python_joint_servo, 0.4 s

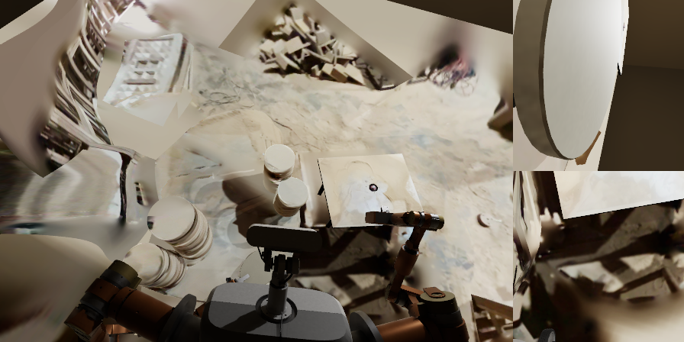R joints 158 -70 -63 -116 15 125 -3, 438 -453 341, 32 1 -95, -1 -100 -2, 84. L joints 59 80 -35 -74 -53 -33 -41, 186 95 74, 65 -72 -24, 16 -18 97, 84. Camera -34 55 1495, 50 2 -87, 9 -100 2
right.servo_j([2.765, -1.213, -1.097, -2.021, 0.263, 2.178, -0.047])
right.gripper.move(0.084)
left.servo_j([1.026, 1.390, -0.618, -1.284, -0.922, -0.577, -0.713])
left.gripper.move(0.084)

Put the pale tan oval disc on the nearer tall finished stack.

left.servo_j([1.023, 1.397, -0.624, -1.285, -0.927, -0.567, -0.705])
left.gripper.move(0.078)
